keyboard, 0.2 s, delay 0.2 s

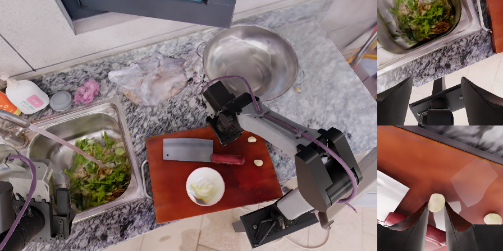R 121 811 291, -8 98 15, 86 0 50, 20. L -285 587 49, 4 82 58, 100 1 -8, 64. Camera 859, 0 92 39, 100 0 0

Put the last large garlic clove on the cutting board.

R> x20
